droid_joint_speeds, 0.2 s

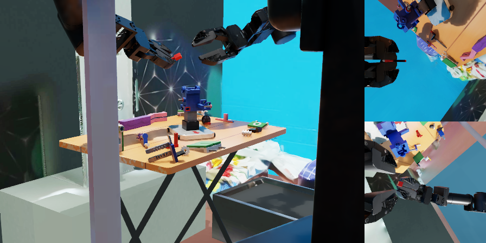R joints -59 -55 87 -82 3 -52 6, 406 -49 246, 9 97 -23, 55 14 82, 36. L joints -69 53 -101 -84 -166 41 15, 435 43 225, 12 -93 -34, 72 -15 68, 5. Camera -696 858 311, 78 -60 -20, -61 -79 0

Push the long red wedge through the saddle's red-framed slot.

[0.12, 0.13, -0.04, 0.36, -0.01, -0.35, -0.24, 0.58, 0.01, -0.09, 0.07, 0.10, -0.16, 0.19, -0.16, 1.00]
